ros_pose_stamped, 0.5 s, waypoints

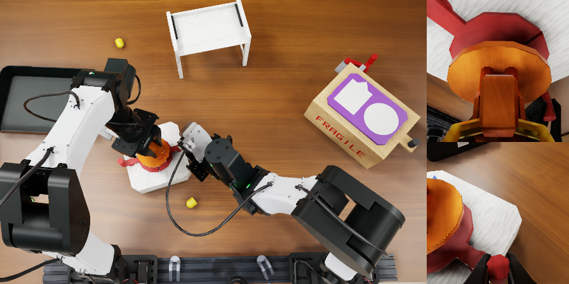R 290 84 69, 58 64 -50, 75 -66 3, 15. L 265 155 106, -19 -35 -92, 88 -47 -1, 25. Camera 29 22 903, 30 0 -95, -1 -100 0
right_pose: {position: {x: 0.2904, y: 0.0845, z: 0.0690}, orientation: {x: -0.788, y: -0.363, z: -0.459, w: 0.192}}
right_gripper: {position: 0.0145}
left_pose: {position: {x: 0.2651, y: 0.1547, z: 0.1061}, orientation: {x: 0.839, y: 0.505, z: -0.177, w: 0.103}}
left_gripper: {position: 0.0246}

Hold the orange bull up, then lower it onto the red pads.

right_pose: {position: {x: 0.2889, y: 0.0805, z: 0.0593}, orientation: {x: -0.797, y: -0.367, z: -0.444, w: 0.179}}
right_gripper: {position: 0.0262}
left_pose: {position: {x: 0.2651, y: 0.1547, z: 0.1066}, orientation: {x: 0.841, y: 0.501, z: -0.178, w: 0.101}}
left_gripper: {position: 0.0123}
